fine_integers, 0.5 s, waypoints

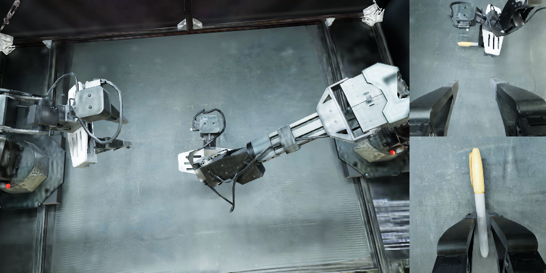R -3 -20 25, 43 0 -90, -4 -100 -2, 10. L -2 152 261, 7 -68 -73, -100 -9 -1, 42. Camera -235 3 863, 33 -2 -94, -9 -100 -1
-289,-1950,2453,-30517,697,-6853,1045,-182,15249,26087,18685,-17146,7491,4174

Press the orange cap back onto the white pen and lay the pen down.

-303,-2149,842,-30570,649,-6892,0,-503,15311,26101,18508,-17337,7443,4237
